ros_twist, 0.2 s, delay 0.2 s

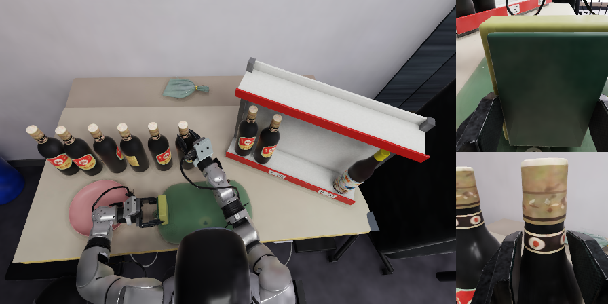R 448 75 193, 81 56 17, 57 -82 -1, 35. L 246 147 60, 12 -98 -13, -99 -12 2, 57. Camera 12 15 855, 49 -10 -87, -5 -100 8

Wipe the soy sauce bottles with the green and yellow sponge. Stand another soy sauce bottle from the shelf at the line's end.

right_twist: {linear: {x: -0.138, y: -0.167, z: 0.000}, angular: {x: 0.00, y: 0.01, z: -0.29}}
right_gripper: {position: 0.082}
left_twist: {linear: {x: 0.000, y: 0.000, z: 0.000}, angular: {x: 0.00, y: 0.00, z: 0.00}}
left_gripper: {position: 0.016}
